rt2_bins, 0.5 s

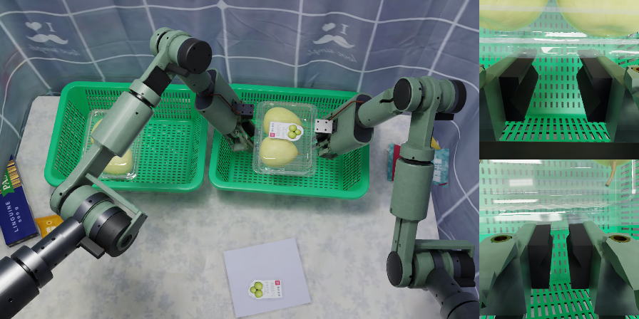R 566 -193 105, 20 30 -93, 98 -10 18, 10. L 573 -48 101, -9 -47 -88, -100 7 7, 28. Camera 17 -39 1180, 42 1 -91, 3 -100 0

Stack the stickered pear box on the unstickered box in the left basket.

0 129 128 150 126 129 127 215 129 128 150 128 128 128 154
